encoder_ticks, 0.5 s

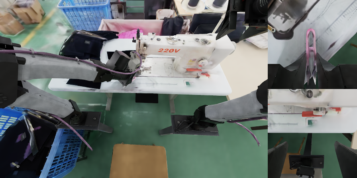R joints -10 85 111 -87 -6 -9, 274 -348 319, 50 2 -87, 0 -100 -2, 87. L joints -49 86 41 -3 -2 -2, 234 47 48, 46 -48 -75, -72 -69 0, 18. Camera -89 -3 558, 46 4 -89, 4 -100 -2
1929,3010,3311,1058,1980,1948,87,1486,3030,2513,2010,2022,2023,18

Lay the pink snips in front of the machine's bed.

1929,3010,3311,1058,1980,1948,87,1389,3184,2716,1993,2044,2045,4
